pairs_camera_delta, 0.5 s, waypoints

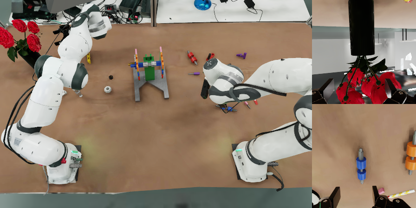R 410 -13 1162, 45 49 75, 27 -87 41, 60. L -612 -393 1192, -95 32 -2, 30 86 -40, 84. Camera 1172, 0 -39 -92

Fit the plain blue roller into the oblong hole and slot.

R: position x=+15 y=+5 z=+21 rotation rx=+1.7 ry=+1.3 rz=-0.1 grip=-1 | L: position x=+3 y=-3 z=+2 rotation rx=+1.5 ry=-0.8 rz=+2.7 grip=+1
